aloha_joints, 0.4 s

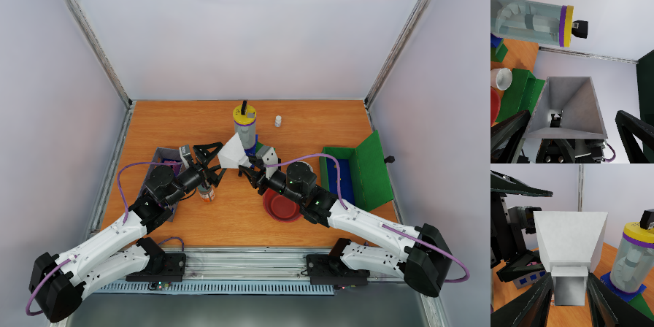R joints 51 62 38 16 -2 1, 236 -3 289, 58 80 -13, 80 -59 -3, 33. L joints -40 48 30 18 8 -97, 247 72 312, 68 -74 0, 10 8 99, 91. Camera -160 -12 966, 51 2 -86, 1 -100 -1
[-0.699, 0.842, 0.530, 0.314, 0.131, -1.695, 0.99, 0.895, 1.079, 0.663, 0.285, -0.043, 0.017, 0.36]

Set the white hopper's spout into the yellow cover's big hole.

[-0.699, 0.842, 0.530, 0.314, 0.131, -1.694, 1.00, 0.897, 1.077, 0.674, 0.291, -0.046, 0.016, 0.28]
